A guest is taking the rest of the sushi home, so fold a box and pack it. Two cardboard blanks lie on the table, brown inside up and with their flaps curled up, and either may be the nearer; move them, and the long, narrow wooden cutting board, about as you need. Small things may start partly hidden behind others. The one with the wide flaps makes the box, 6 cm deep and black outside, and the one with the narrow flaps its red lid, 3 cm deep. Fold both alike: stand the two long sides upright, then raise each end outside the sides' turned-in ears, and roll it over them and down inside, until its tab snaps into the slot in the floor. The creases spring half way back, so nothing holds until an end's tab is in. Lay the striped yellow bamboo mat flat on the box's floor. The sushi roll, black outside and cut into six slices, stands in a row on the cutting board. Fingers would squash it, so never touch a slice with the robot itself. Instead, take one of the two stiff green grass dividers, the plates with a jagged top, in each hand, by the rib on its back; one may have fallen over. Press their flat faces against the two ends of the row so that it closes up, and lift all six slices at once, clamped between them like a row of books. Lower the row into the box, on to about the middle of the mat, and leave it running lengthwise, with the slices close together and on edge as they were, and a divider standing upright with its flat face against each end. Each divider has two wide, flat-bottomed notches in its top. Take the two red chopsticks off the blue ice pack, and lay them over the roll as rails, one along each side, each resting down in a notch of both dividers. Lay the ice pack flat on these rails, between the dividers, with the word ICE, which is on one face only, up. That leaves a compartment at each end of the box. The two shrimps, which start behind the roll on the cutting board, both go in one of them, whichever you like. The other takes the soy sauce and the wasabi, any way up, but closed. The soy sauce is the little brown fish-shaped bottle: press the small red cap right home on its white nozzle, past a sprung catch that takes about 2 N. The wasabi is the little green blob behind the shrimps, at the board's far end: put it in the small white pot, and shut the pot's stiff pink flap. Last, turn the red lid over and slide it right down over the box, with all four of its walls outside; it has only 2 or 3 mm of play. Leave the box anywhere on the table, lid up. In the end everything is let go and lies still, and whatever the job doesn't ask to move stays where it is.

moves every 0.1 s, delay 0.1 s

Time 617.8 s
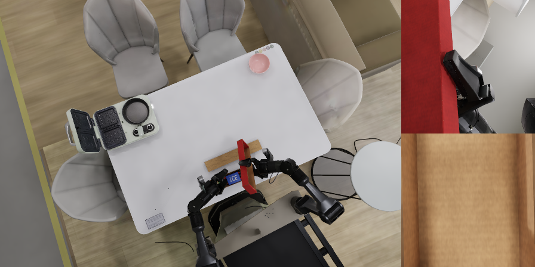C581 R552819255425566496558563449078 L526799246568530567487415551082

R471456487500499524500 L499497506498498489500
R473455488499499524500 L500498506498499489500
R476454488499500524500 L500498505498499489500
R477454488499500523500 L500498505498499489500
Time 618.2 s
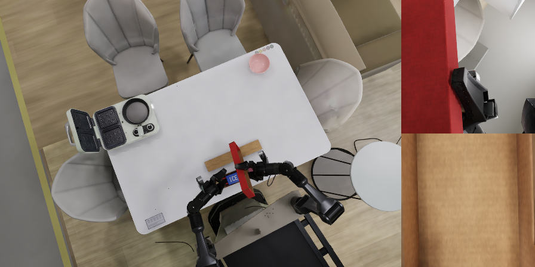C581 R545812251415552493549572451078 L525799246567529568486415550082

R482460491498500520500 L500498505498499489500
R486461493498501518500 L501498505498499489500
R488463493498501517500 L501498505498499489500
R488464493498501517500 L501498505498500490500
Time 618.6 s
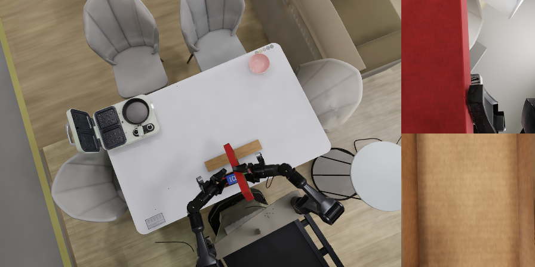C581 R541807248410542491541578452078 L525799246568528568484415550082

R490464494498501516500 L501498505499500491500
R491465495498501515500 L501498505499500491500
R492465495498501515500 L501499504498500491500
R492465493497501515500 L501499504498500492500
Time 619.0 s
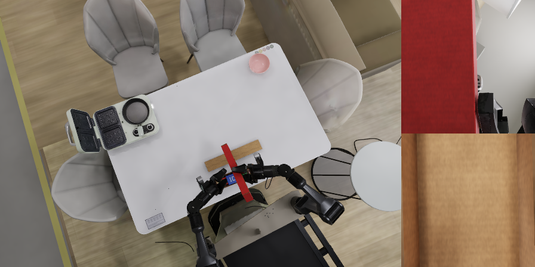C581 R538804247407535491535580452078 L525798246568527568484415550082

R492466493497501515500 L501499504498500492500
R494468495497501513500 L501499504498500491500
R496470496498501511500 L501500504498500491500
R497472497498501510500 L501500504498500492500
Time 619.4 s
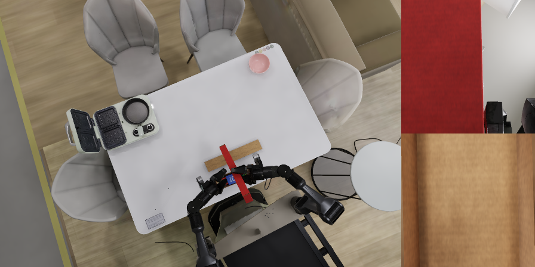C581 R537802246405531491532581451078 L525798246568527569484415550082

R497472497498501510500 L501499504498500492500
R497472497498501510500 L501499504498500492500
R497472497498501510500 L501499504498500492500
R497472497498501510500 L502499504498500492500
R497475498498501509500 L501499504498500492500
R498480499498501507500 L501499504498500492500
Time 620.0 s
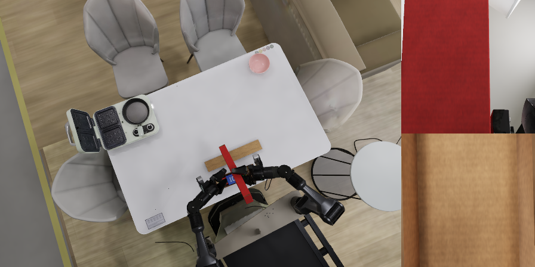C581 R537799246404528491529582451078 L525798247568527569483415550082

R498487500498501505500 L501499503498500493500
R498490500498501504500 L501499503498500493500
R498491500498500504500 L501500503498500493500
R499491500498500503500 L501500503498500493500
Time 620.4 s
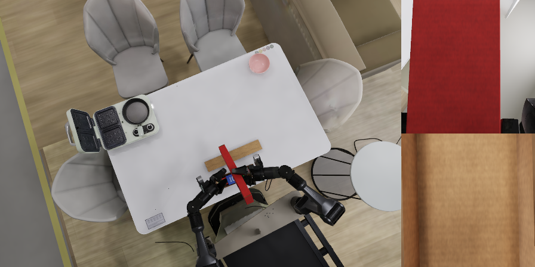C581 R536797245404525491526583451078 L525798247568526569482415550082

R499492500498500503500 L501499503498500493500
R499492500498500503500 L501500503498500494500
R499492500498500503500 L501500503498500494500
R499492500498500503500 L501500503498500494500
R499492500498500503500 L501500503498500494500
R499492500498500503500 L501500503498500494500
R499492500498500503500 L501499502499501494500
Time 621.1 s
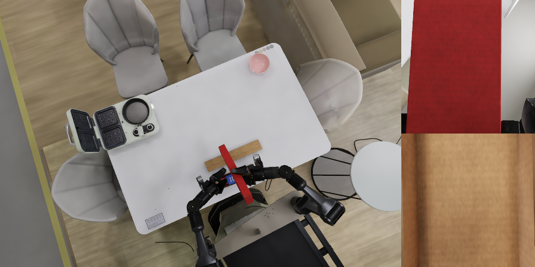C581 R536797245404525491526583451078 L525798247568526569481416550082

R499493500498500503500 L501499501499501496500
R499496500
R500498499
hold
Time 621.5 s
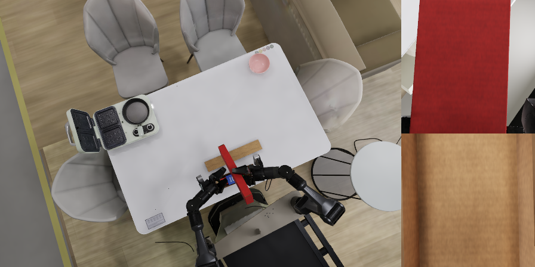C581 R536795246403523492524583450078 L525798248569524568478417551082

hold
hold
hold
hold
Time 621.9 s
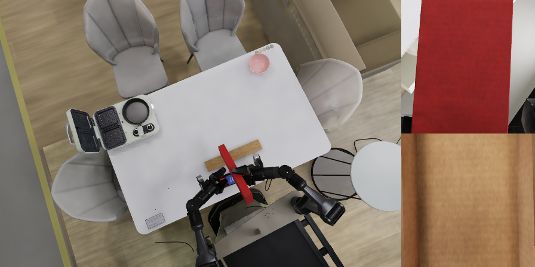C581 R536795246403522492524583450078 L526798248569524568478417552082

L504500503
L506500506
L507501507
L505499507
